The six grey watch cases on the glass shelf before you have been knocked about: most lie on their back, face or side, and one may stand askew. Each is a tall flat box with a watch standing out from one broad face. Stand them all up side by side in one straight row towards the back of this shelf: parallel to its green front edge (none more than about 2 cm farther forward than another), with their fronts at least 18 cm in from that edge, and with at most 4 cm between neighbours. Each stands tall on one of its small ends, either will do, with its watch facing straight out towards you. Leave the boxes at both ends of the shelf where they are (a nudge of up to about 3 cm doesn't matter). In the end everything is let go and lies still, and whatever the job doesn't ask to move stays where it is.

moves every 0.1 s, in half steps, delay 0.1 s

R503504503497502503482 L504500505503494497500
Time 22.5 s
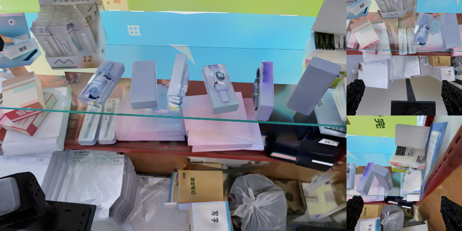C556 R598558311509555583600498491094 L420558327503588548600501490094

R504510505493502505482 L506500510504488494500
R504522516488502512490 L523502519509482490500
R504534524481500517500 L538500523514478486500
R498548538476502521500 L558502526520476481500
R498556546473504524500 L566500529525472477500
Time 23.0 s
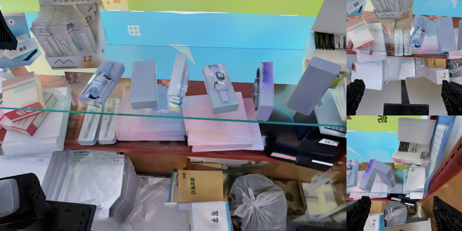C556 R597560312505559581600501493076 L424560329506588548600497493094

R500544537479508517500 L549496525522474480500
R497546540484516513500 L548494528521474478500
R490550543487522510500 L556496531521474478500
R482552544489520509500 L561500527521480478500
R480544547494526502500 L563498526521480476500
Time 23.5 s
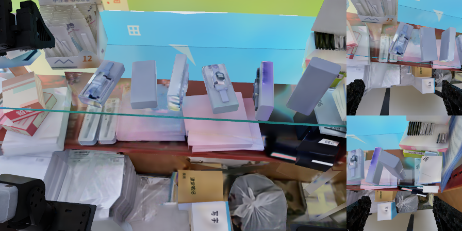C556 R593572320494572569599513494076 L438564332512583555599486499094

R476538553501528497500 L557494528522478476500
R465538558505528496500 L562494529522478476500
R468532563508528494500 L565494527522480476500
R467522568512530493500 L563492526524478475500
R464516571516528491500 L561490527523478473500
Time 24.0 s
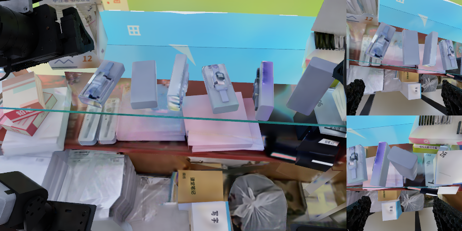C556 R581582327496576564599514491076 L454568333520578560597475500094

R477508559515526494500 L543486525521480476500
R476508553517524493500 L544484527521480476500
R468512554514522492500 L552486526521482476500
R451524555511516491500 L567496522519486477500
R465518547510514492500 L550494521516486481500
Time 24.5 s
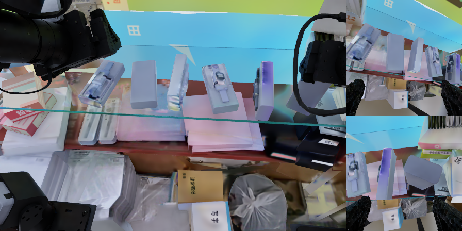C556 R570589337503576565598509485076 L467571335526570567593463502094

R475516543512516493500 L555496523518484480500
R473518544514516492500 L564496523519484477500
R467522542511514491500 L571502520517486478500
R467528542510512492500 L572508522515486479500
R471528540510514494500 L572510522515488479500
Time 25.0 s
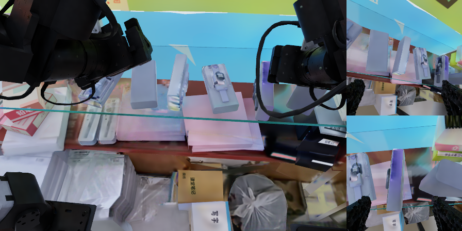C556 R561596343508575565599504483076 L480575336530565570590456502094

R477520538511512495500 L564506519513488479500
R475526534507510497500 L559512521510492483500
R478528531506506500500 L550512522507494486500
R479528528506504500500 L541512522507496491500
R488528522504504500500 L530510520506498493500
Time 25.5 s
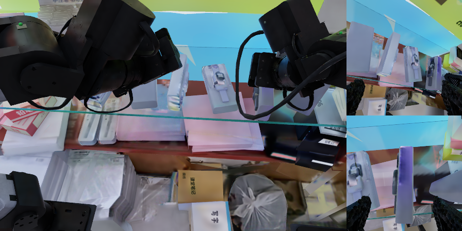C556 R555604348511575565598501482076 L492581338533561572587450503094

R495528513502504499500 L520506518507498495500
R500530506 L512504519505496496500
R503530503499504498500 L509504518
R503526503 L509504516
R502522506499504498500 L505502513
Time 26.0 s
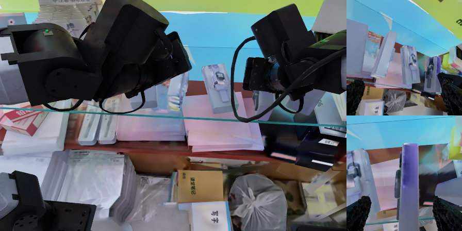C556 R554608349511576564598501482076 L496584340534561572586449502094

R504522505497504499500 L502504514502498499500
R505522502 L500506515
R507522501497504499500 L500508515
R504518500 L502506510
R504516500 L503504507
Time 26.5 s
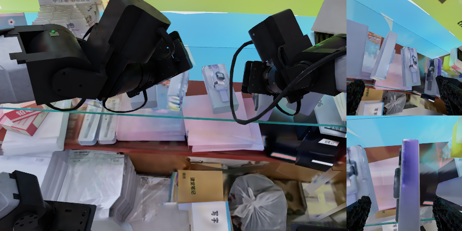C556 R554611349512577563598500482076 L496585341533560573586449503094

R503514501 L503500507
R503512501 L503500507
R503512501 L502502506
R503512501 L502502506
R504510498 L502502504
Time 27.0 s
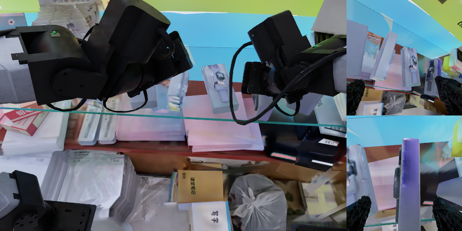C556 R554611350512577563598500482076 L496585341533560573586449503094

R504506498
hold
hold
hold
hold
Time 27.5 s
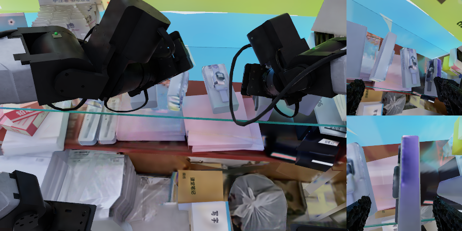C556 R554613349512577563598500481076 L496585342533560573586449502094

R500502511503500501500
R498504522508500503500
R500524532508500503500
R500542537507500501500
R503556529502500499500
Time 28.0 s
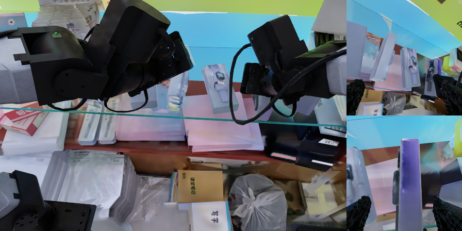C556 R555615352513576564598502479076 L496585342533560573586449502094

R505562522499498498500
R504546514499496498500
R502532510497496499500
R497512508500494500482
R494502507500494500482
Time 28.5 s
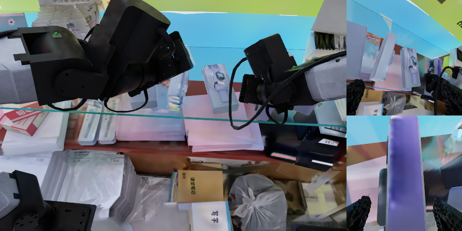C556 R557626354515577562597500476072 L496585342533560573586449502094

R495500504500494500490
R496502502499494498500
R496502502499494498500
R496502502499494498500
R496502500499494498468
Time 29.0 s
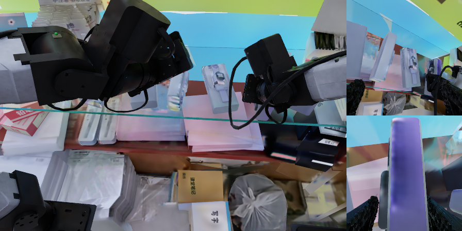C556 R556626355515577563597500477058 L496585342533560573586449502094

R497502499499496498468
R499504498497498499482
R501504497497500499482
R503504497497500499482
R506500489492500497490
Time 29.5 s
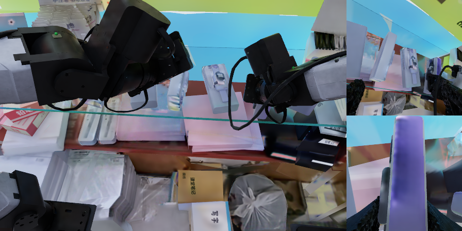C556 R556626355513576563598500479045 L496585342533560573586449502094

R511498478487500495490
R507470480490502498490
R502444484494504500490
R481408486504498516490
R458378493514492529490
R446364510528492542490
R445364523535494548490
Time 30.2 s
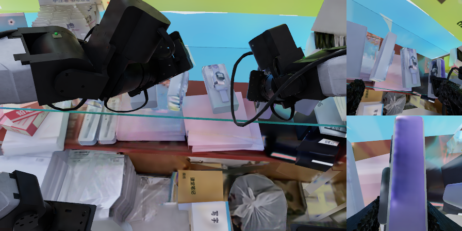C556 R556621352511579560598501481045 L496585342533560573586449502094

R436384524533492549490
R425394529534488551490
R417402530537484554490
R412402528538482556490
R410410522538480556490
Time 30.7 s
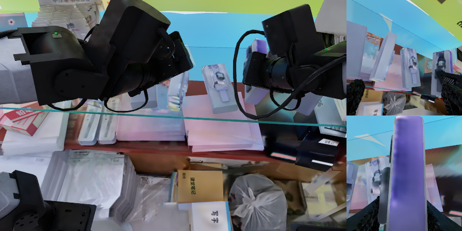C556 R546608355487570570596527490045 L496585342533560573586449502094

R408414519538476556490
R407418517538474556490
R407420515537470554490
R406424513537468552490
R405432511535464548490
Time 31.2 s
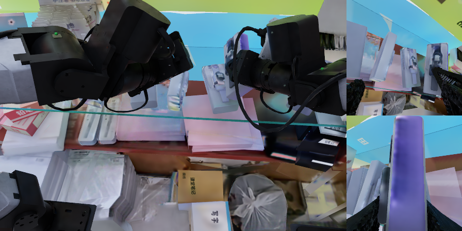C556 R535605356466557574588547504045 L496585342533560573586449502094

R409440505534462545490
R412438502535460544490
R415432498537458543490
R418430495540458540490
R424430490541458537490
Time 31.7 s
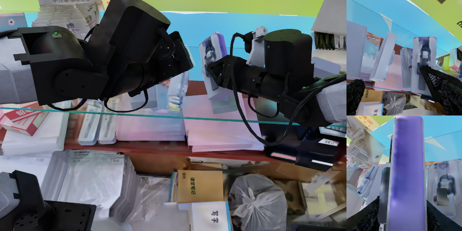C556 R523606356442541570575562525045 L496585342533560573586449502094

R431430485543458536490
R438432480544458534490
R443432476545458531490
R448434469546460528490
R454438467543462525490
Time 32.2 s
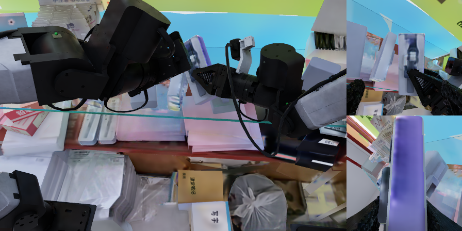C556 R512607354422522558556567549045 L496585342533560573586449502094

R465440473539470521490
R469442476535476518490
R474446478533478517490
R476454478530480516490
R479462481525482513490
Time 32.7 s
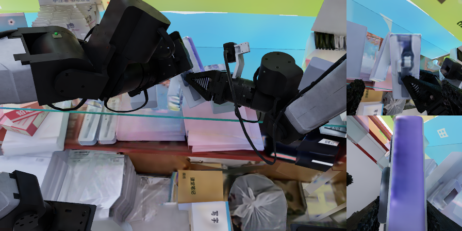C556 R507606350413510548543564564045 L496585342533560573586449502094

R479464481522484512490
R483462485522488511490
R485464489519490509490
R487466490516492508490
R487466490516492508490
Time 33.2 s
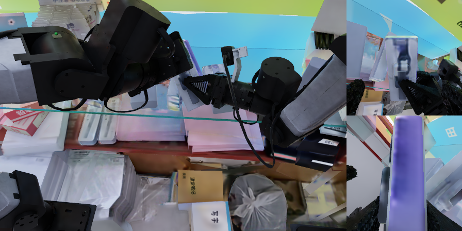C556 R506606349411506545538563568045 L496585342533560573586449502094

R488466492516492508490
R488466492514494507490
R489466494514494507490
R489466494514494507490
R489468494513494505490
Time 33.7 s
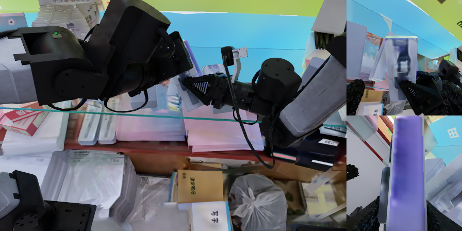C556 R506606349410505544537562569045 L496585342533560573586449502094

R491474495510496504490
R493480499508498503490
R496484502505498502490
R497486503
R500490504
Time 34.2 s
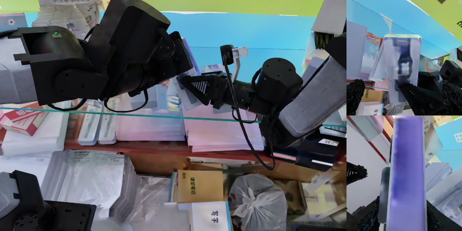C556 R505603347409501541534559573045 L496585342533560573586449502094

R500490504
R502494504
R501494502
R501496502
R501496502
R501496502
R501496502
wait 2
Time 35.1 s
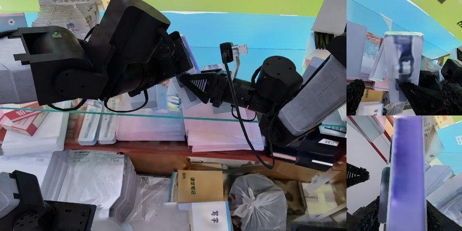C556 R504602348409500541533558574045 L496585342533560573586449502094

R501504502
R503506501
R503504501
R500504500
hold
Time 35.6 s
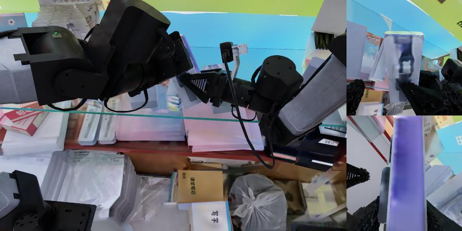C556 R504602348409500541533559574045 L496585342533560573586449502094

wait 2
L505502507
L510504513497502499500
L512510530
L515512541
L519502540500504496500
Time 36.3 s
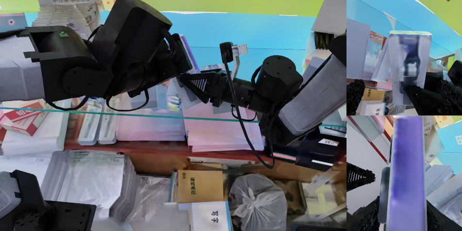C556 R504602348409500541534559574045 L495589344531563572587451506094

L522490532503504492500
L524478521505506491500
L526470515509506490500
L525466513510506492500
L524466512510506492500
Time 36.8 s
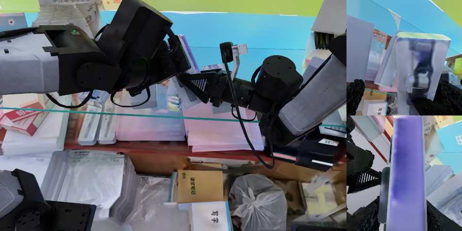C556 R504602348409500541534559574045 L495593348529565570587452508094

L522468511510506492500
L522468511510506492500
L525472520510506492500
L529480527509504490500
L526496532506502493500
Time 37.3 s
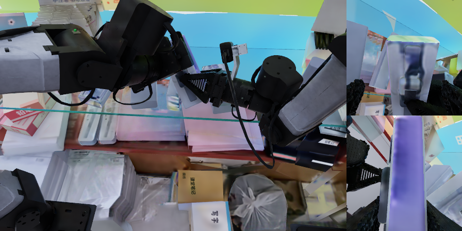C556 R504602348409500541534559574045 L497591349532563571586450505094

L519510531
L515510526
L514504522
L515500520
L511498517
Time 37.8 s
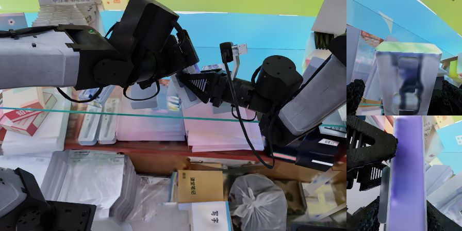C556 R504602348409500541534559574045 L499594353533562571586449504094

L511500515
L508502514502500499500
L506504515
L505502513
L504498509501500497484
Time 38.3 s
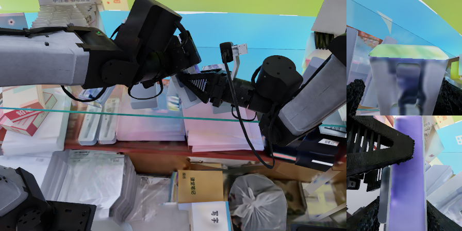C556 R504602348409500541534559574045 L501596356533562571586450504094

L505494507501500497484
L504494505501500497491
L504494505
L504494505
L503494503
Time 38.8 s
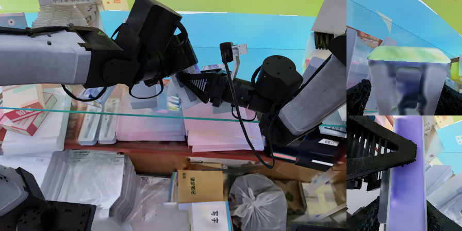C556 R504602348409500541534559574045 L501596357533562571586449504079

L501496502
hold
hold
hold
L500500500500500500467
L500500500500500500468
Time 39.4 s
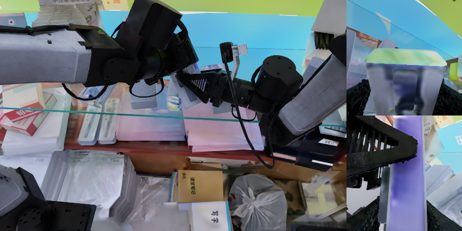C556 R504602348409500541533559574045 L501596357534561571586449504071

L498500501500500500483
L498502501499498503483
L498502501501498502483
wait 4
R500500500500502500526
R502500499500502500526
R502500499500502500520
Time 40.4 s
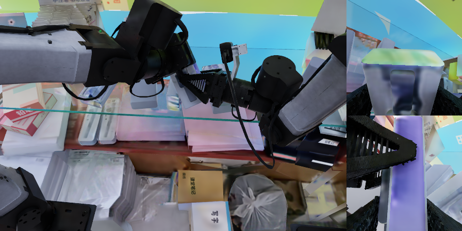C556 R504602348409501541533559574050 L502596357534561571586448503064

L497496499
L499494498
L499494498
L499494498
L499494498
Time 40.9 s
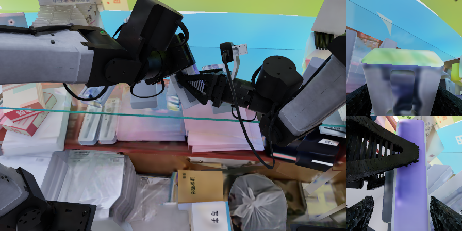C556 R504602348409500541534559574069 L501596357532562572586450504064

R505498496500498500500 L499494498
R510496492500494500500 L497496499
R527486482500492500500 L497496499
R541476474501488502500 L497496499
R565482480494494496524 L499496498
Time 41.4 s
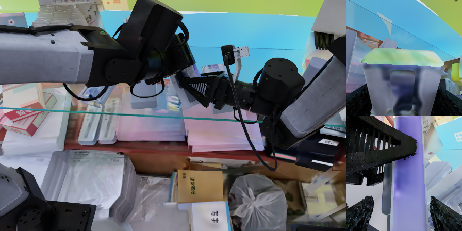C556 R506603346409502541534560573069 L501596357532562572586450504064

R576498486487500490524 L499496498
R568516487481502486513 L499496498
R566524481476508479500 L499496498
R564524476474512474500
R567520472472516468500
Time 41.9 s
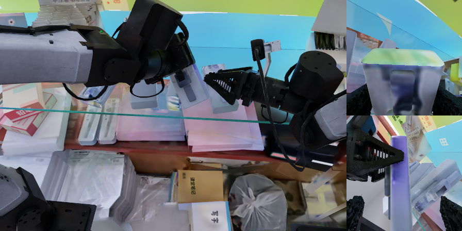C556 R521599345412507547542560569093 L501596357533561572586449504064

R565524475473520466500
R564542478467524462500
R567560474462528460500
R569560474461530458500 L487500490496498502490
R571550473463530457500 L475496482495496504490
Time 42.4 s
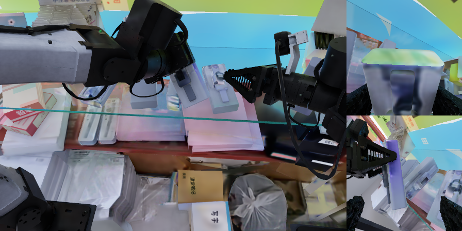C556 R532594341422523558560554559093 L501595357533561572586449504064

R572540475465528458500 L479476481507486506490
R571526479468528459500 L484462483518476508490
R567518479471526462500 L519462483527480513490
R562514477475524465500 L547462487530484516490
R555512475476520469500 L559458497532488515490
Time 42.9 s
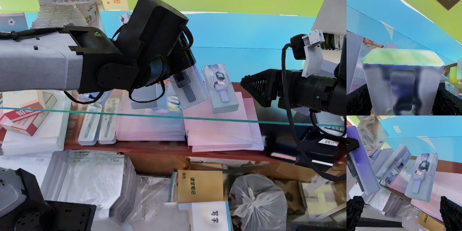C556 R543597338440546566579545541093 L501589352527556578587452504064

R555508475477520471500 L566470512534490519490
R553502476480520472500 L567478522533492521490
R551498477482518473500 L570476527535494522490
R553494476482518473500 L577470533537496521490
R554492473482518473500 L582466535540498523490
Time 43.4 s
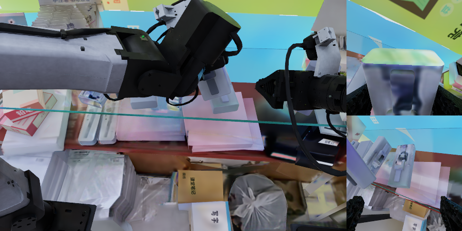C556 R552597335457560568590533528093 L515583353521544587592460498064

R552492474483518475500 L576472538537500521490
R554492473482518473500 L578478541538500523490
R558492474482518473500 L579480545539500525490
R553492476483516475500 L573484541535500522490
R555492477485516474500 L574492543536498524490
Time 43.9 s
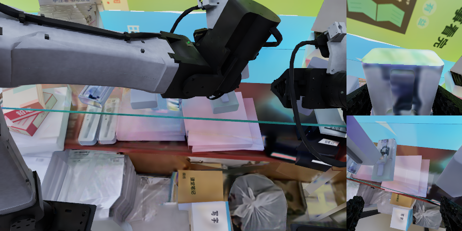C556 R560595332474569567596521516093 L529578360518527595596473489064

R558492478485518474500 L576496547539496525490
R551492481487516479500 L566500540533496521490
R545492484486514482500 L556524542528494521490
R543494484486514482500 L546542544526492522490
R540494486487512484500 L545548546525492518490
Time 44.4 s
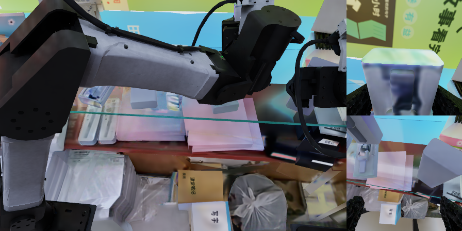C556 R568594331488574566599509508093 L541579368515511598598488486064

R534498488486512486500 L538570545520494518490
R532500489486510488500 L526580548516494517490
R526500489487508490500 L516566545512494512490
R521498489489508494500 L512566545508496510490
R518496491489506494500 L512562540505498507490
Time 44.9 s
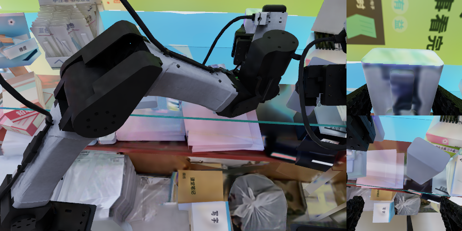C556 R572593330496576565600503502093 L548590375512503599599499488064

R514496492490506496500 L513562538503500507490
R514498492490504498500 L512560530501502508490
R511498491490504498500 L510552530500502506490
R509498490492504497500 L509544531
R507498491492502497500 L509538533
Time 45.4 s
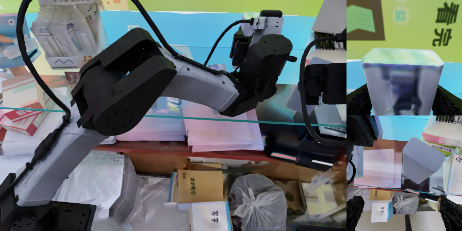C556 R573593330499577564600501501093 L548595380509502600600501491064

R507498491493502499500 L509540531
R505500491493502499500 L511544528500504504490
R503502492494502500500 L514548522500506504490
R502504495 L515552520500506506490
R503502497 L515554520499506507490
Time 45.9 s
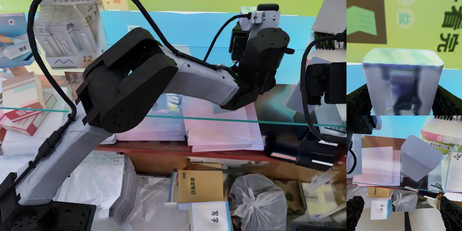C556 R574593330500578562600500500093 L548594384506501600600499494064

L513552521499506507490
L513546516500506506490
L512544512499506507490
R497498503 L515544509499508507490
R496498502 L514544507499508507490
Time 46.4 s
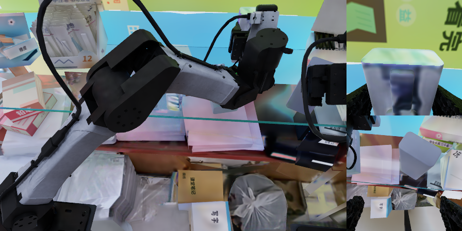C556 R575593329500579561600500500093 L548596386506501600600499494064

L514544507499508507490
L514544507499508507490
L511540506498506505490
L506524504
L503502503
